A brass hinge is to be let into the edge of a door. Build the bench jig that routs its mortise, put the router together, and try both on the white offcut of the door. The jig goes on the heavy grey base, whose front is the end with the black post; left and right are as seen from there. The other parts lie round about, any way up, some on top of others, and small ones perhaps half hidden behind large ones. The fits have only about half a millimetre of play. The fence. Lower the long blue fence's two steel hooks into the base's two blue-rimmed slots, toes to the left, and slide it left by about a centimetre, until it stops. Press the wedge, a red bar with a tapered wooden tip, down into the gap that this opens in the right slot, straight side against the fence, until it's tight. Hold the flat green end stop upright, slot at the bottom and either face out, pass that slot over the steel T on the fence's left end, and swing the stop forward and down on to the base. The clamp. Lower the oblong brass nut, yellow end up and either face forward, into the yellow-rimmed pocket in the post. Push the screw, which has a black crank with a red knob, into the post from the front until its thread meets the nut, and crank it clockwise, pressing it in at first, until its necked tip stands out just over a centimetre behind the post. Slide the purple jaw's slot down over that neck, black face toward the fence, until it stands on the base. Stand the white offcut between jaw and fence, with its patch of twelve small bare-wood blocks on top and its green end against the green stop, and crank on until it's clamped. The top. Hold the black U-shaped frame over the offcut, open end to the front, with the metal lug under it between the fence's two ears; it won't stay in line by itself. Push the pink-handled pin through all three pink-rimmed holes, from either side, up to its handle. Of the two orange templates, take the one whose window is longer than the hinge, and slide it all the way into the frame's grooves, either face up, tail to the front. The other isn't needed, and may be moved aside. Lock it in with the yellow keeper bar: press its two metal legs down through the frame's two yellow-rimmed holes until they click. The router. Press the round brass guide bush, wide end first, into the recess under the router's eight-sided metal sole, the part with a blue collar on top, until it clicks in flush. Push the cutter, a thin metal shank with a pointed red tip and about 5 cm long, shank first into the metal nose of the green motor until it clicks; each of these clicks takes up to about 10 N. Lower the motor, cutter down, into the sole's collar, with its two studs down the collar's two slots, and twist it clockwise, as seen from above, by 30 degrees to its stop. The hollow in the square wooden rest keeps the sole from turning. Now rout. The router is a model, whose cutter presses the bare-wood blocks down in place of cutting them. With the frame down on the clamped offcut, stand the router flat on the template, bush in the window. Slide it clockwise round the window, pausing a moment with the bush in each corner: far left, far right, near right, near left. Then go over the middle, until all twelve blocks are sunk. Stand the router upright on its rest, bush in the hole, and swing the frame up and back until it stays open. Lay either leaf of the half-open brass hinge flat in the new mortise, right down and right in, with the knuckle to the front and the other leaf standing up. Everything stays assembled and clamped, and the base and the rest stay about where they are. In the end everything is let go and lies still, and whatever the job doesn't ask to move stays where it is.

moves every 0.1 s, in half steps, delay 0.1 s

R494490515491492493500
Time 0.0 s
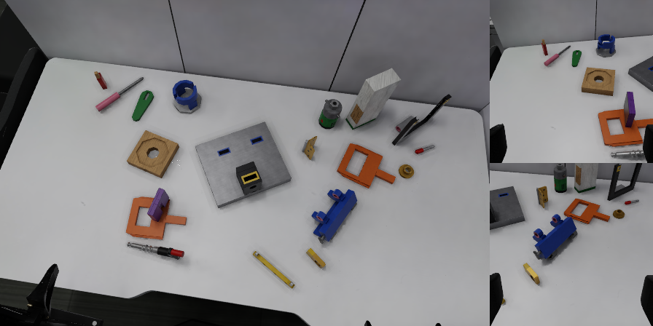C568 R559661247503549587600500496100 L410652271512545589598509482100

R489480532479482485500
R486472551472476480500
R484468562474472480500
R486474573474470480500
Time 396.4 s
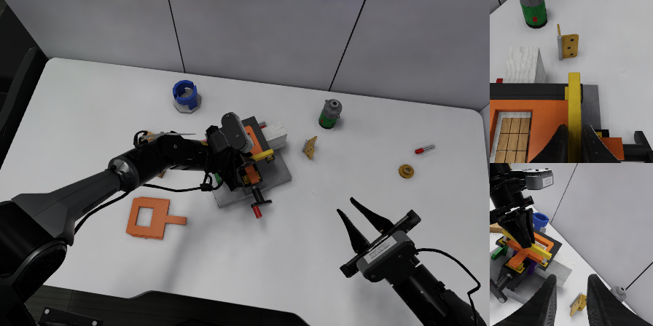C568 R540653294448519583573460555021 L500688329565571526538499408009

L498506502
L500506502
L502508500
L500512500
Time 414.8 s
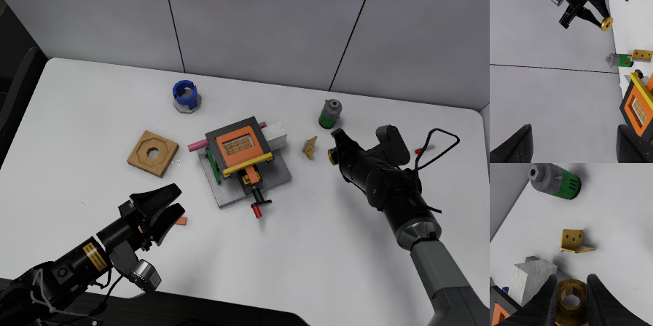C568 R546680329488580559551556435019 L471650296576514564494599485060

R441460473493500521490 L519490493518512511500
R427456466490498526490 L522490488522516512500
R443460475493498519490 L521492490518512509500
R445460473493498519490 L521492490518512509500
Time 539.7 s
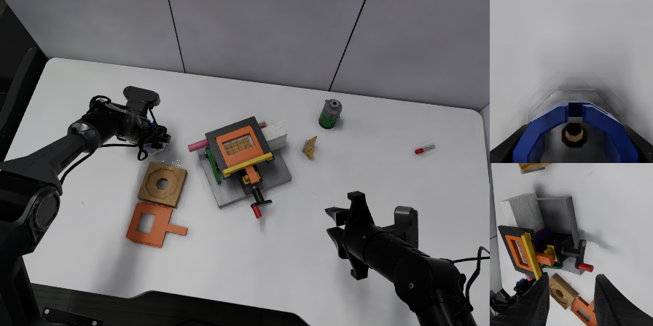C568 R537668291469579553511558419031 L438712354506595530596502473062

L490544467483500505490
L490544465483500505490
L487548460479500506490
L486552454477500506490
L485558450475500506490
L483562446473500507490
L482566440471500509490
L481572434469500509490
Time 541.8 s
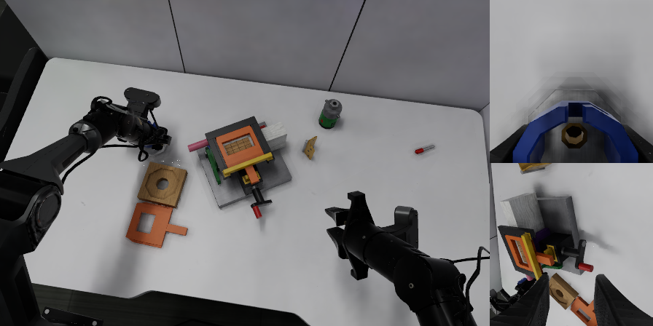C568 R537668291469579553511558419031 L438713354506595529596502473062

L496514488
L495516485492500501490
L496508488496500501490
L499498492
L499500492
L497500492
L499500492
L499500492
L497498492
L497496494
L499478494
L499462496
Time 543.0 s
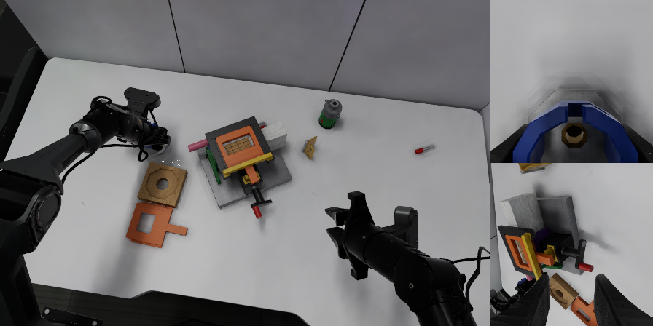C568 R537668291469579553511558419031 L438713353506596528596502473062

L503454483
L510446476
L519454456506498499490
L522472439506496499490
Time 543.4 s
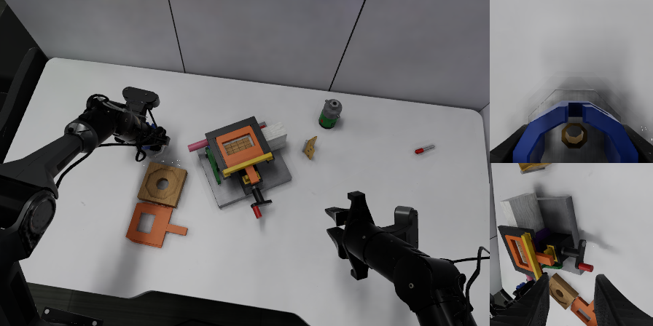C568 R537668291469579553511558419031 L439708350506596526596501473062

L523484431504496499490
L523488433506496499490
L524486437508496497490
L523484445508496497490
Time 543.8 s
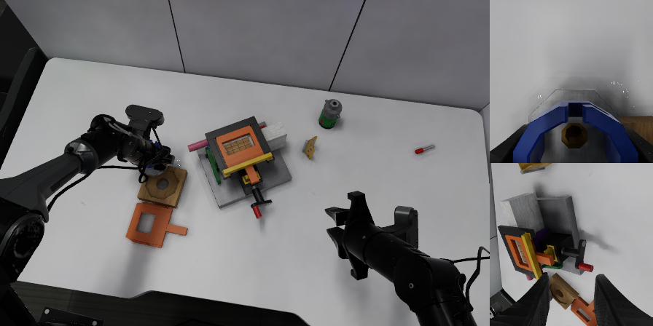C568 R537668291469579553511558419031 L442707336505597524597502474062

L518484462508498497490
L515486471508498497490
L514488477508498497490
L512490478508498497490
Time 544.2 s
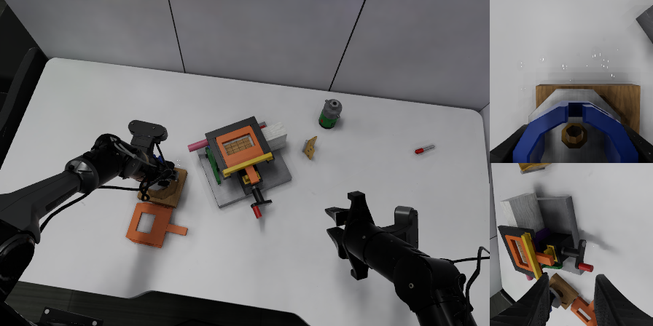C568 R537668291469579553511558419031 L445707328505597525597502475062

L511490482508498499490
L509490490508498499490
L508494499506498497490
L505500503506500497490
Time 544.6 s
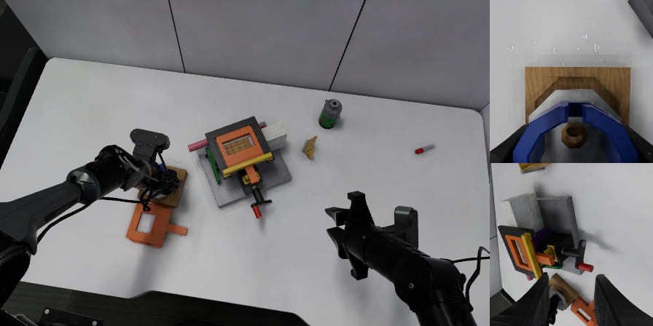C568 R537668291469579553511558419031 L446707324504597525597502476062

L505504505506500497490
L505504503506500497490
L505506503
L503508506
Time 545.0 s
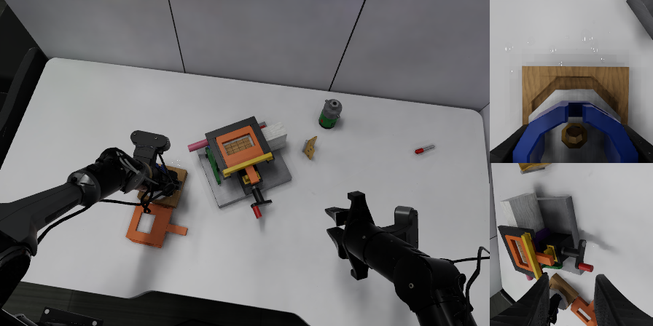C568 R537668291469579553511558419031 L447708323504596526597502477062

L503506506
L501504506
L501502504
L501502504
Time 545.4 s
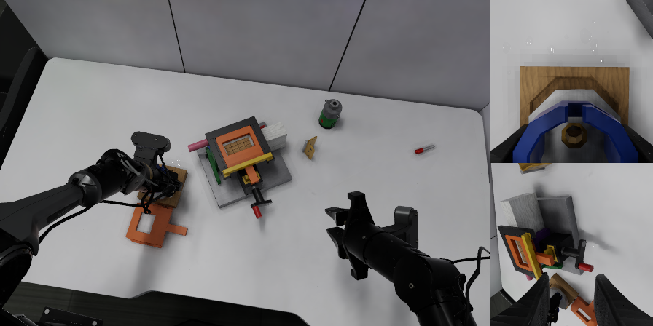C568 R537668291469579553511558419031 L447709323505596527597502476062

L501502504
L501502506
L501502504
hold
hold
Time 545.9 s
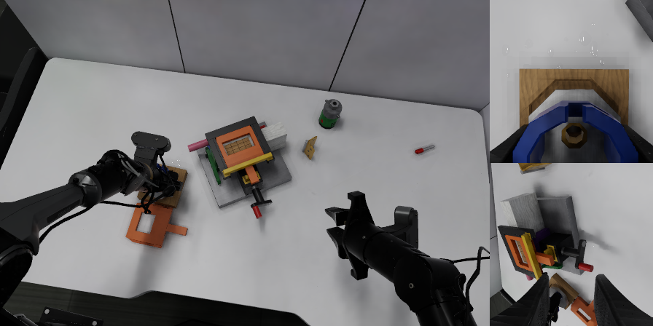C568 R537668291469579553511558419031 L447709324505596528597502476062

hold
L500498502502500500490
L500494502504498499490
L501496504
L501496504
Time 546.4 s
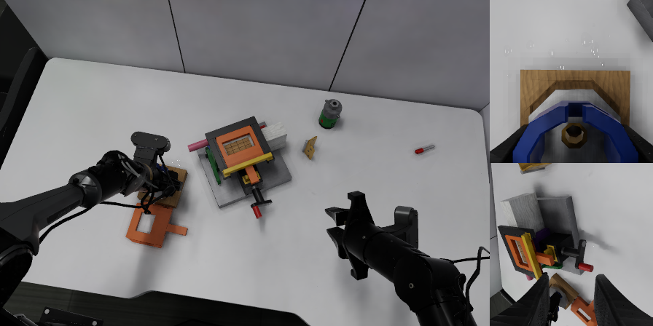C568 R537668291469579553511558419031 L447709324505596529597502477062

L503496506
L503496506
L503498506
L503498506
L503498506
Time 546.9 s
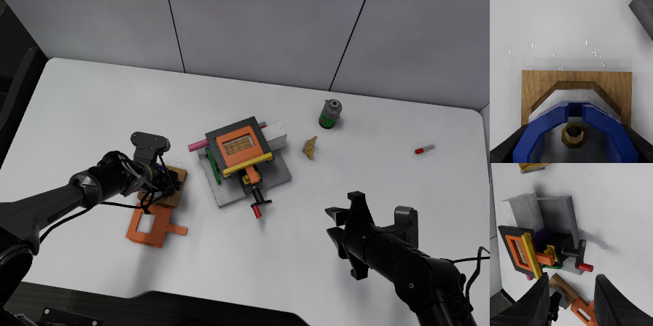C568 R537668291469579553511558419031 L447709324505596529597502477062

L503498508
L503498506
L503498506
L503496506
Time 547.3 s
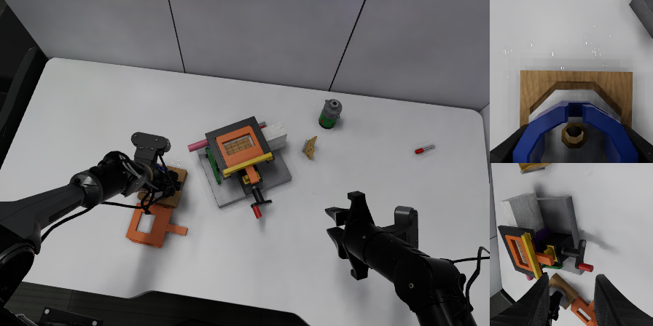C568 R537668291469579553511558419031 L447710324505596529597502477062

L503496506
L501496506
L501496506
L503496506
L503496504
L500496502
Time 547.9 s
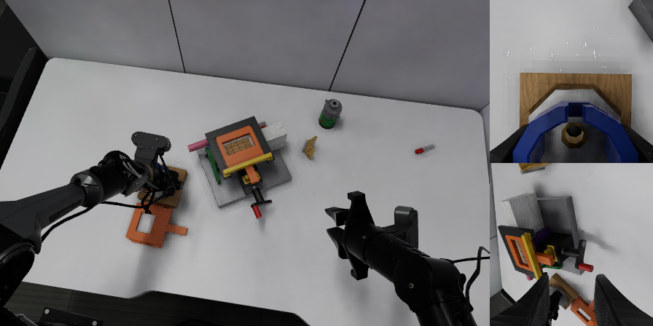C568 R537668291469579553511558419031 L447710325505595529597502477062

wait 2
L500500500
L502500500502502500490
hold
L500500500
L500502500
hold
